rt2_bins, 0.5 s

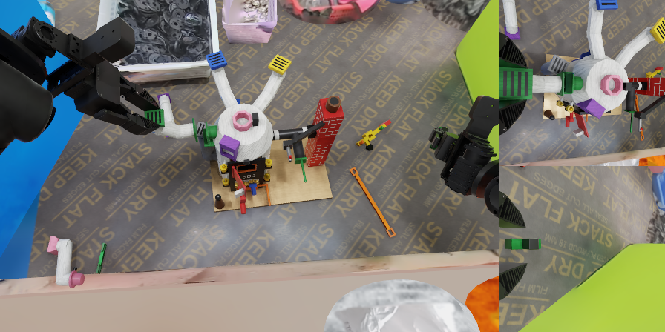R 589 -475 90, 67 -29 -69, -38 -93 2, 39. L 527 186 272, 6 -53 -85, -99 -15 2, 36. Camera 146 3 873, 42 0 -91, 0 -100 0

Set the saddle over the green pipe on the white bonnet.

0 128 127 127 128 128 128 148 129 122 122 134 124 123 255
